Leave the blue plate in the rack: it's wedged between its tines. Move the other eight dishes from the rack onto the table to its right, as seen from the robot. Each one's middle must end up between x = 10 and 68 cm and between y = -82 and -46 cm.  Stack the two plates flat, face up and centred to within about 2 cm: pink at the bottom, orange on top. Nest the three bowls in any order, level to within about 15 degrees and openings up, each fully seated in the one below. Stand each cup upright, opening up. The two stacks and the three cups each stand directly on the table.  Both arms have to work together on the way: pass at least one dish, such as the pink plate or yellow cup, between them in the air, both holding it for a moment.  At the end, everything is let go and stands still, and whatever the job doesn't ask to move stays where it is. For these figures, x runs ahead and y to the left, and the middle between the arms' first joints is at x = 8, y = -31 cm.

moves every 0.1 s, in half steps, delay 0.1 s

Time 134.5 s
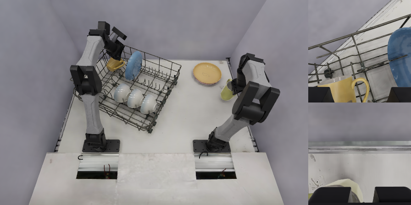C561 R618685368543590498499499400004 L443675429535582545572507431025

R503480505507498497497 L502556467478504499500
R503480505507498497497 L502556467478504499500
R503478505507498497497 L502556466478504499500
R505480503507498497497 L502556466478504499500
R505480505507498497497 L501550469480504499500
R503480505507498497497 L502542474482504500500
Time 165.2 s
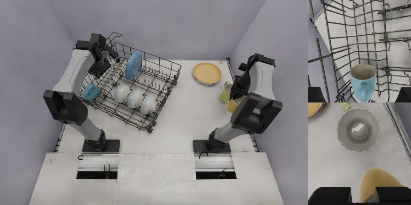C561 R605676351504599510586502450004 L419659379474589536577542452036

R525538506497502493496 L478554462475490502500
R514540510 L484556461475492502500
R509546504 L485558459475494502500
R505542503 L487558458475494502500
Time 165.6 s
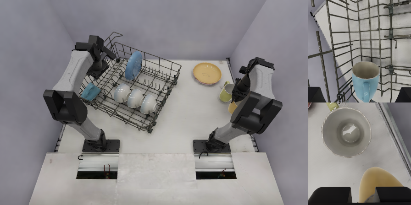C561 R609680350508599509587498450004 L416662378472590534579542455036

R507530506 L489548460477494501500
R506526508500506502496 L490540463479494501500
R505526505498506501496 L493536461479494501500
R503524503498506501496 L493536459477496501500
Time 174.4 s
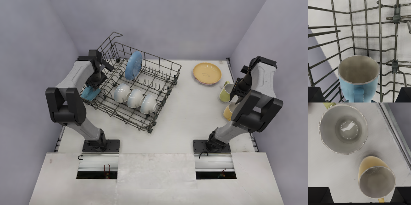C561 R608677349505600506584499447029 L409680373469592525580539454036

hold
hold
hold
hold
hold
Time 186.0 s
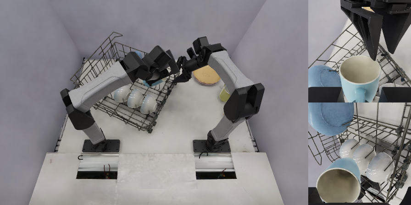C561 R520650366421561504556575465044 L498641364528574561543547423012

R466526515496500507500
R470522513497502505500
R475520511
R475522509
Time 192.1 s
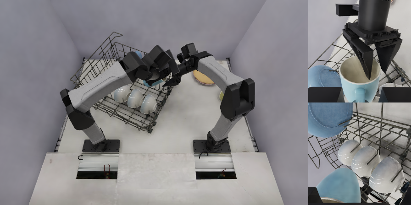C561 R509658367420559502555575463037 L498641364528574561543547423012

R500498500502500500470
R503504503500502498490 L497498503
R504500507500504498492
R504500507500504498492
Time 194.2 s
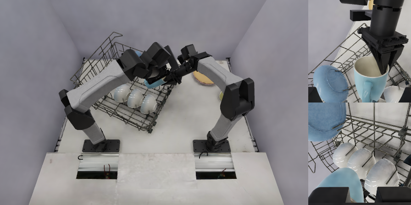C561 R510661368422563503557572460006 L497636365528571565547549427040

R527444508515500506494 L458506443473506508500
R551438518519504496494 L444512452468502505500
R547434517523502497494 L450528459466504504500
R553430519526504494494 L447548471462500505500
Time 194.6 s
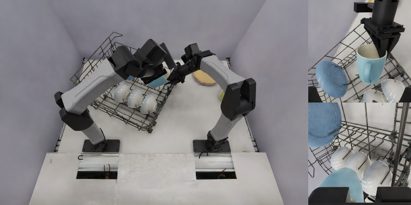C561 R516661370426567506558569456006 L492631361529572563549546426040

R559432512527504492494 L450562478456500504500
R569430512527506488494 L446572483452498503500
R550430508526502494494 L462570479458502504500
R554432507529504492494 L465576475456502504533
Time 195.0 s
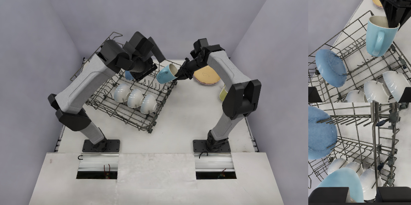C561 R527659375434574514562564454006 L483632363526577558556537426040

R559438504527504488494 L462578479454500502533
R571442504526506484494 L452584485451496499522
R552442506527502490494 L461574483459498501500
R554450507526502488494 L468574480459500499500
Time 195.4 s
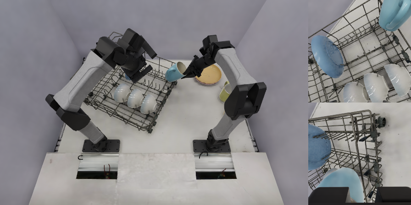C561 R539658377444580520565558452006 L475638366523583551563527427074

R557458503524502485494 L468574478457500498500
R568464506521506480494 L456580486454494495500
R552460506522502487494 L465572483459498499500
R552466506522502485494 L468576478460498497500
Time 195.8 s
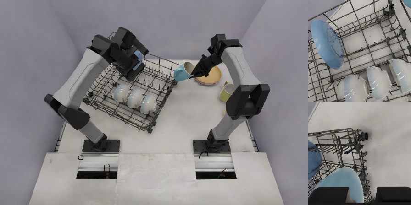C561 R550660378455586524569550448006 L467643369521587544570518431074

R552474504519500482494 L471580475456500494500
R563484505517502479494 L462588477452496493500
R550480504516500483494 L470574479458496494500
R551492502512500482494 L475574474459498492500
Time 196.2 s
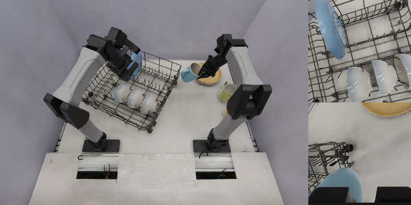C561 R561662379467591525572542444006 L459648370519591538576511436074

R550504495508498481494 L479580468457498490500
R559516493503500478494 L471588466454494487500
R547512493504498482494 L476578472458494488500
R549516491502498482494 L488574473464496487500
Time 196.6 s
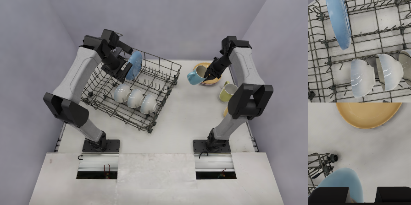C561 R571667378479595524574531440006 L452654370519593531582503442074

R548524489498496483494 L498574475466498486500
R555534486494496480494 L496582474466498486500
R545524492498496483494 L499570477470498487500
R543532492495496485494 L509570480474500488500
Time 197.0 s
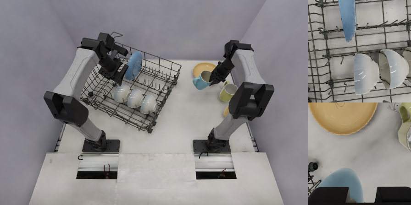C561 R581674374492598516575517436006 L447660369519595525586496448074

R541538493497494485494 L520572478476504488500
R543542494495496485494 L522576476476504488500
R533542500498494489494 L522568474476506488500
R520536509504494493495 L522556476478506489500
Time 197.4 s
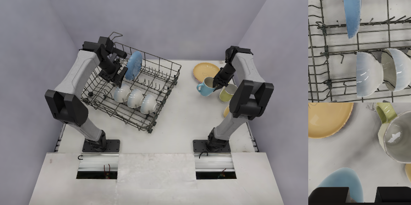C561 R588682369500600507575504434006 L447665369519596522586494449074

R509530514509494498494 L522548476480506489500
R505522515510494500494 L521548474478506491500
R500516516512494501494 L520546470478506491500
R498512518512494503494 L520542470478506491500
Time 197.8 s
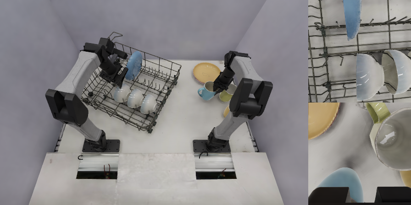C561 R590687368503600504575501434006 L447666370520595523586494449074

R494510517510492502494 L520542470478506491500
R494504517509492504494 L521540470478506489500
R494500517509492504494 L521540470478506489500
R492498517509492504494 L520540470478506491500
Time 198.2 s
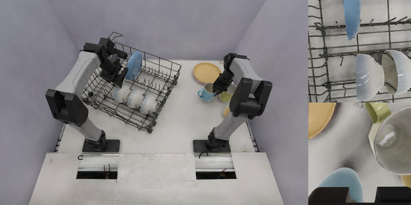C561 R590690367503600504575500434006 L448666370520595523586494449074

R493500513507494504494 L520540470478506491500
R496502509506494501494 L520540470478504491500
R496500509506494501494 L520540470478506491500
R495498511507494504494 L520540470478506491500
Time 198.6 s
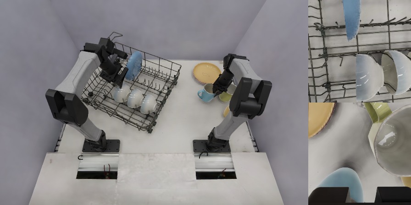C561 R590691367504600503575499434006 L448666370520595523586494449074

R492494515507494504494 L520540470478506491500
R492494517509494504494 L520540470478506491500
R492494517509494504494 L520540470478506491500
R492492517509494504494 L520540470478506491500
R492492515509494504494 L520540470478506491500
R492492515509494504494 L517536473480506491500
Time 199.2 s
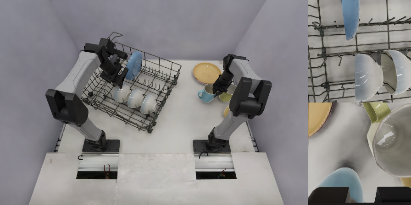C561 R591691367504600503575499434006 L448667370521595521586492449074

R492492515509494504494 L513524478485504494500
R492492515509494504494 L510510486493502496500
R492492515509494504494 L504502491
R492492515509494504494 L502502490
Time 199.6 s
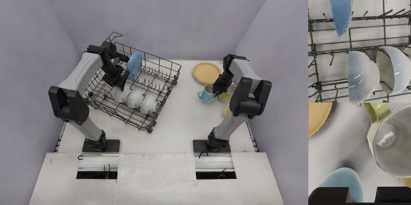C561 R591691367504600503575499434006 L450671368524596515585487449074

R491492512507496504494 L502502492
R492492508505496503494 L502502492
R492492506505498505494 L502502492
R492492506505498505494 L502502492
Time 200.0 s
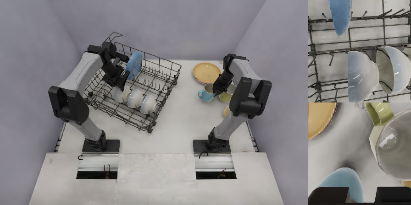C561 R591691368504600505576500435006 L450671368524596515585487449074

R492492506505498505494 L502502492
R492492506 L502500492
R492492506 L501500494
R493492504 L501498494
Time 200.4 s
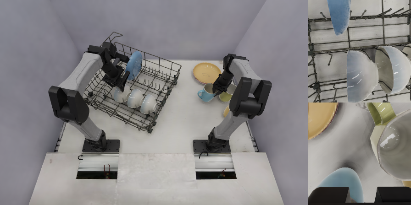C561 R590691368503600505577501436006 L450671367524596514585486449074

R493492504 L499498496
R495492505 L499498496
R495492505 L499498496
R495492505 L499498496
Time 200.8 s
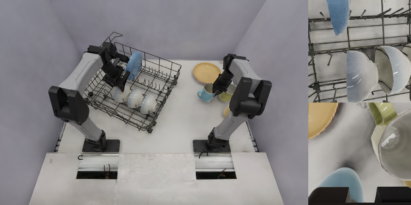C561 R590691368502600505577501436006 L450671367524596514585486449074

R495492505 L499498496
R497498505502498500494 L499498496
R497502505 L499498496
R497508505500496500494
R497514503
R498518501498496500494
R498524500496496501494
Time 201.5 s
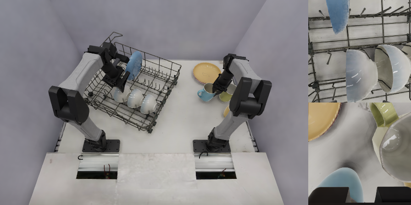C561 R590692369503600506577502436006 L450671367524596513585486449074

R497526497494494501494
R496524499496496501494
R496524499
R496524499
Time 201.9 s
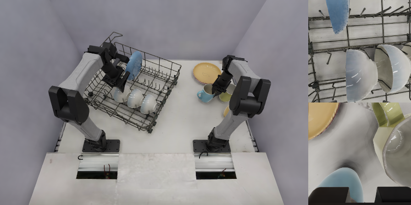C561 R590694368502600505578501437006 L450671367524596513585486449074

R496522499
R496524499
R496524499
R496524501
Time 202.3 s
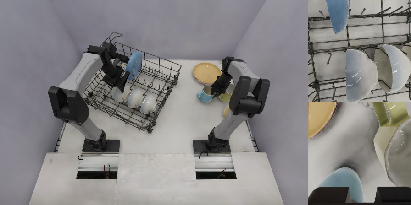C561 R590697368502600505578501437006 L450671366524596513585486449074

R496526499
R500500500500500500494
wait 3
R498500500500500500522 L501502502
R500502500500500500522 L503504505
R500500500500500500521 L508514508502500499500
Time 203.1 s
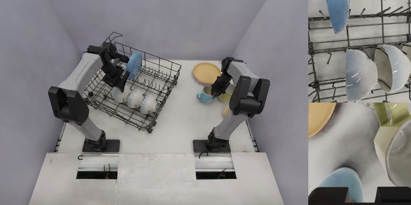C561 R590697368502600505578501437018 L450671366524596513585486449074

L516524512
R500500498 L520534513
R501498496 L521534515
R501486494498500500500 L521534517
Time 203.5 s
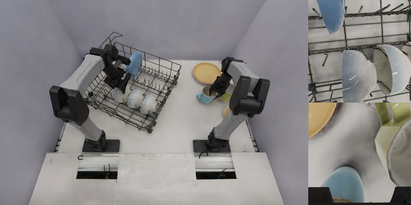C561 R590697368502600505578502437029 L452675366524596512584485448074

R500472490 L518532519
R501454488496500499500 L516532520
R500438490 L513534522
R500430492 L509532521
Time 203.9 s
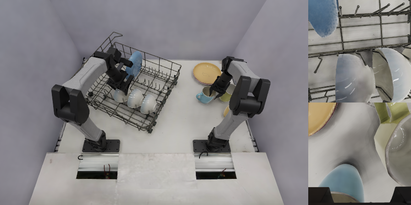C561 R590694368501600504578502437029 L454679366525596513584485448074

R499434487 L508530520
R500444484 L506528518
R498454481492500498500 L507526516
R500466482492500498500 L505524514
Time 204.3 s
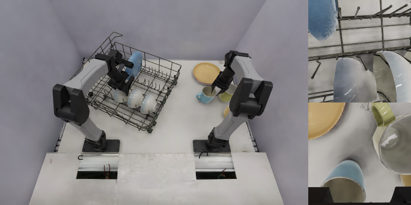C561 R590685368501600505578502437029 L455682367526596515584485448074

R501470488 L503522513
R500474490497500497500 L501524513
R503474495 L502524511
R502474499500500498500 L502526511
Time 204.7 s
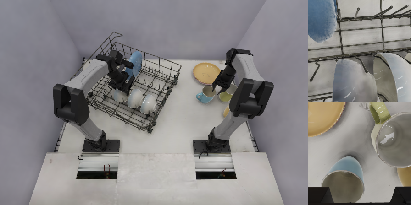C561 R590682368501600504578502437029 L455682368526595515584485448074

R502474499 L502526511495498503500
R502478499 L502524511
R503484497 L500522510
R501490494 L500518510
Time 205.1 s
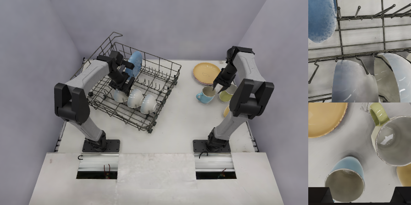C561 R590679368501600506578502438029 L455684368526596514584485448074

R501492494 L502516509
R501494494 L500516508
R501494494 L500516508
R501494496 L500516508
R503494497 L500516508
R501494494 L500516508
R501494494 L500514508
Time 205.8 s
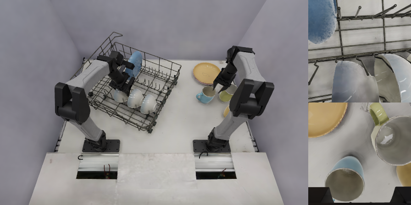C561 R590679368501600505578502438029 L455685368526596514584485448074

R501494496 L499508506
R501494496 L499504504
R501494494
R503494497
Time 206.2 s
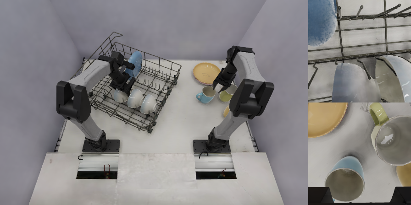C561 R590679368501600505578502438029 L456686369525596513584485449074

R501494494
R501494496
R501494496
R503494495
R503494495
R501494496
R501494496
R501494496
R503494495
R503494495
R501494496
R501494496
R501494496
R501494496
R501494494 L500498500500500500475
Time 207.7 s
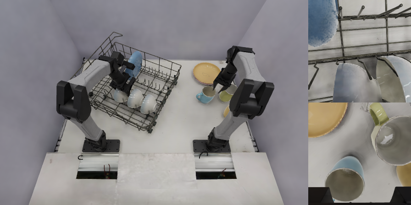C561 R590679368501600505578502438029 L455686369525596513585485449074

R503494497 L500498500500500500475
R503494497 L500498500500500500488
R503494497 L498498501502500500490
R502494499 L498498501502502500490
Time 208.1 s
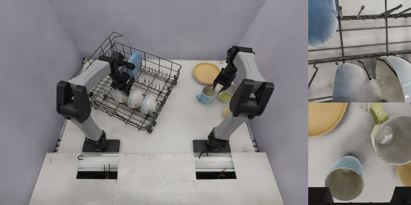C561 R590679368501600505578502437029 L456686369525596513585485449060

R502494499 L498498501502502500490
R502494499
R502494499
R502496499
R502496499
L500498500
L500498500500502498490
L503498497496504491490
L503496495493504486490
L507492496488506474490
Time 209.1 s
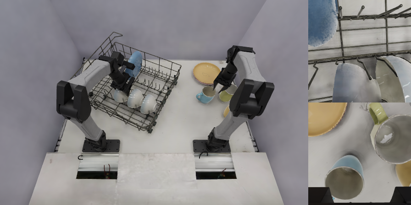C561 R590678368501600505578502437029 L456686369525596513585485449060

L510488494482506465490
L510482494478506456490
L509478496478506454490
L507474496479506452490
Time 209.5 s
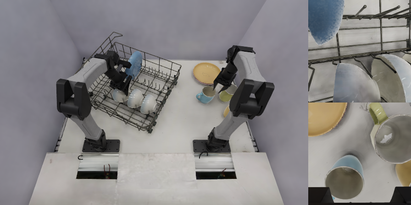C561 R590678368501600505578502437029 L455686369538592505581469451058

L508470494477504449490
L506466491477502449490
L506462491477502449504
L506448493480500454500
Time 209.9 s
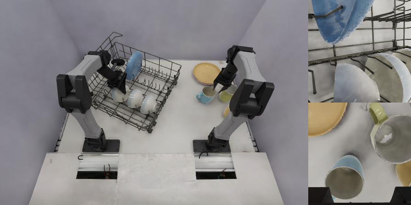C561 R590678368501600505578502437029 L453685370556583496573449455057

L506434493485498457500
L507418496495498468500
L507408496504498476490
L510404500512498484490
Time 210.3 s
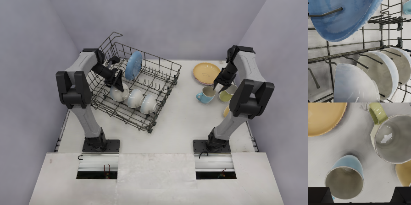C561 R590678368501600505578502437029 L452680369567574491565436459057

L512402503519496490504
L510398502531498499500
L510390502542500506500
L511398505551510510500
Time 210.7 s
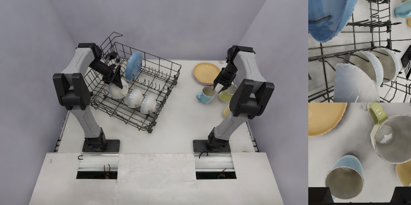C561 R590678368501600505578502437029 L452670369568573494565437457057

L510412509558518516490
L511436507556524517500
L509458498547528517507
L507468496545532519500
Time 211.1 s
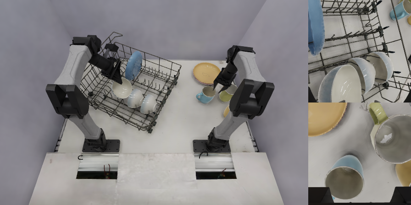C561 R590678368501600505578502438029 L455658369563577507563455437047

L500500500500500500500
L500500500500500500500
L498502501496496499500
hold
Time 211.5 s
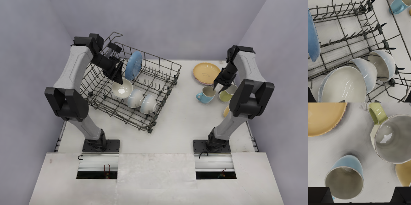C561 R590678368501600505578502438029 L456657369561579509559462429048

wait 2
R498500501
R497500505 L498496500498496500500
R479494520506496499500 L488490499501488506500
R461488536513490499500 L479486501505478512500
R440484545516486500500 L470480503508472516500
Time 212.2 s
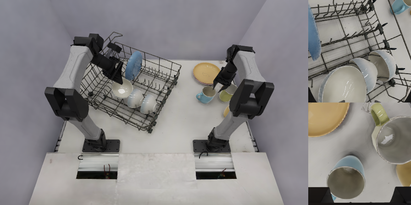C561 R588677369502600506579502439029 L455657369560580510561463431048

R430480553521484499500 L465472502512470517500
R427480557525486500500 L463470501514468518500
R448488545518492500500 L471478501509474512500
R449488541518492502500 L469480501509472512500
